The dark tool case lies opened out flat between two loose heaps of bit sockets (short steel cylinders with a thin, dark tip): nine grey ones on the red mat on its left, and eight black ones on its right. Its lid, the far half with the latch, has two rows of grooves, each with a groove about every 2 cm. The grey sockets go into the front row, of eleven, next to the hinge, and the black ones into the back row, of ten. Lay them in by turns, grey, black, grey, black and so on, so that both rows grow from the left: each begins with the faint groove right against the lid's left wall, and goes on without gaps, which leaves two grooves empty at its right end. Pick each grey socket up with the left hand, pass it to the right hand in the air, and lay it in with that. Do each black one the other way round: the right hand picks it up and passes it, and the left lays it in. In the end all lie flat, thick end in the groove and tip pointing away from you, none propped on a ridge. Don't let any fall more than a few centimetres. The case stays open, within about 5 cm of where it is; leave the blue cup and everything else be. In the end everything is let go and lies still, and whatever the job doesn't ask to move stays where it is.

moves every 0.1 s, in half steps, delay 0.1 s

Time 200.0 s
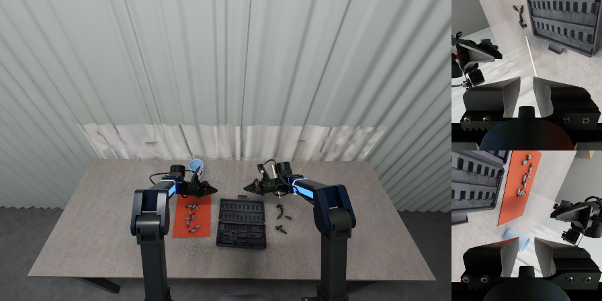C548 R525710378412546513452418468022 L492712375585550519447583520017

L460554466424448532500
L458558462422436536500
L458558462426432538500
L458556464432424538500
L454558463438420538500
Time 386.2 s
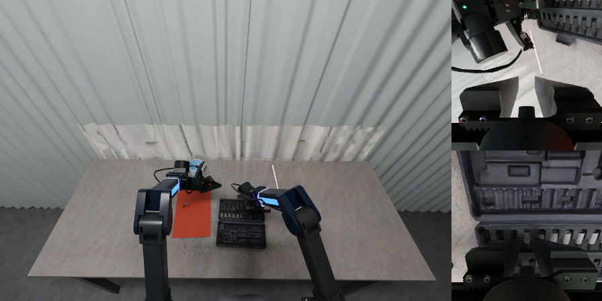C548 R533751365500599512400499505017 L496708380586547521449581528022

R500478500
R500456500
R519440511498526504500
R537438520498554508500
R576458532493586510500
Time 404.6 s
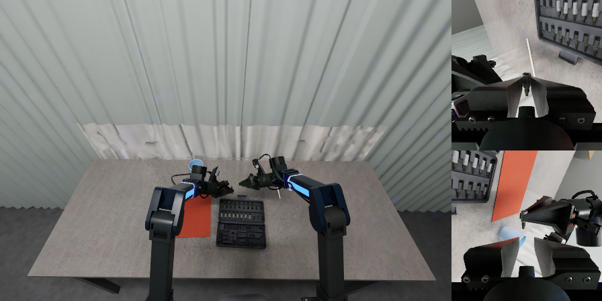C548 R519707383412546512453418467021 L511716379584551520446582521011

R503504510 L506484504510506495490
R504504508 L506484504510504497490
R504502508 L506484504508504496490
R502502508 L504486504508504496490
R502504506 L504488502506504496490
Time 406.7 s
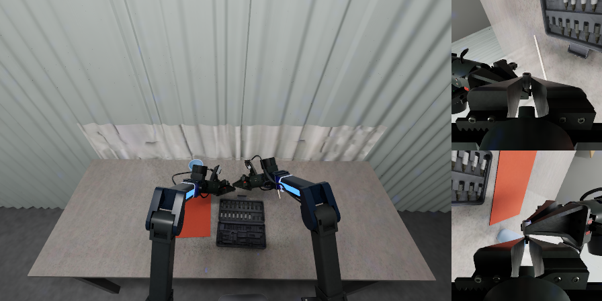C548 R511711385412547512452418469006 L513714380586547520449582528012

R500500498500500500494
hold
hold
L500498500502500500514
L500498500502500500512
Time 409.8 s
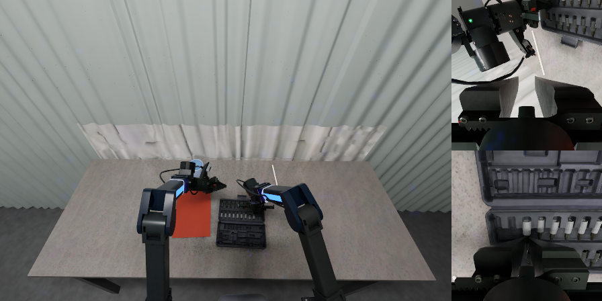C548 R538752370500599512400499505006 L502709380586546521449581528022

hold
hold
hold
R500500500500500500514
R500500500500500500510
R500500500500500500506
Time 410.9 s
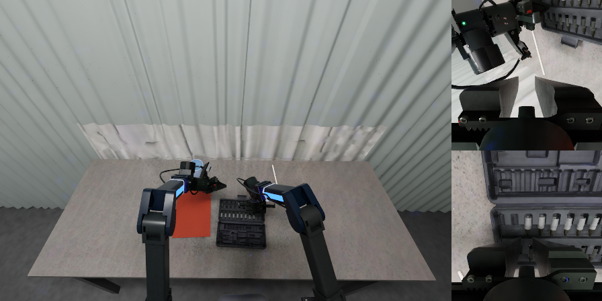C548 R539745369500599514400499505027 L502709380586546521449581528022

R557404483530492500512
R583398477538488500500
R595408477540490498500
R587418481540488498500
R565442484530488498500
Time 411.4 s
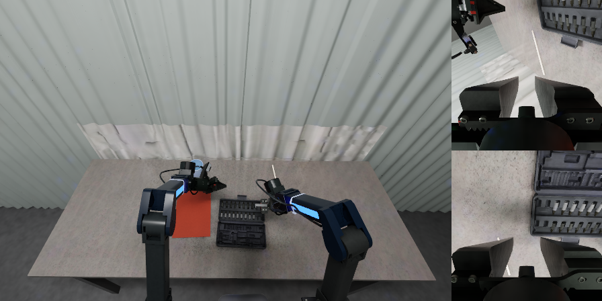C548 R556725363499593536400499500039 L502709380586546521449581528022

R549456491524490499500
R520476499514492501500
R502486504506496500500
R492492506
R492494504
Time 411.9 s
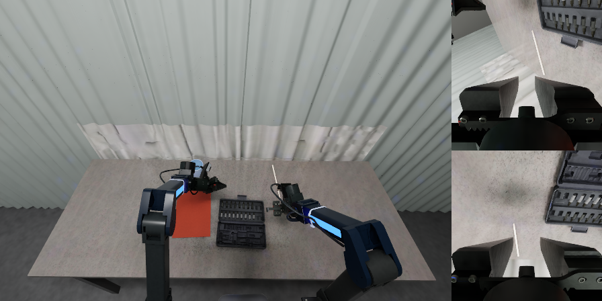C548 R565718360499588547400501496039 L502709380586546521449581528022

R494494504
R496494504
R496496502
R496496502
R496498502
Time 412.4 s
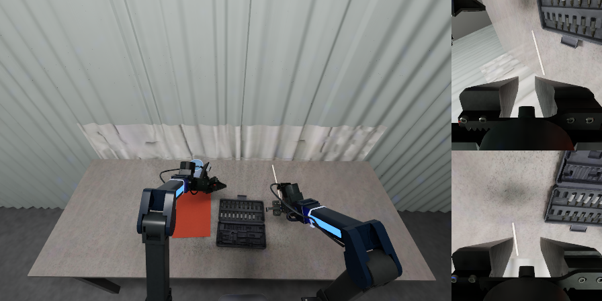C548 R565718360499588548400501496039 L502709380586546521449581528022

hold
hold
hold
hold
hold
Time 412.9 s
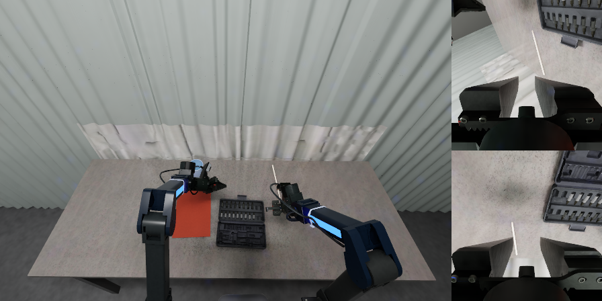C548 R565718361498588548400501496039 L502709380586546521449581528022

hold
hold
hold
hold
hold
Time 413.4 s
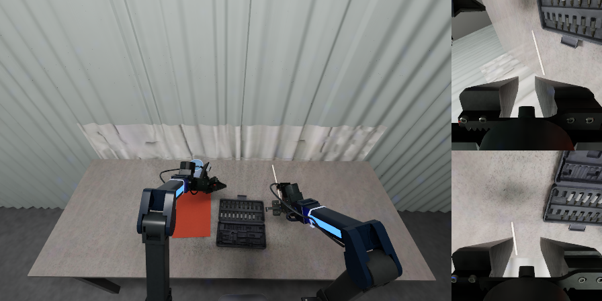C548 R565718361498588548400501496039 L502709380586546521449581528022

done
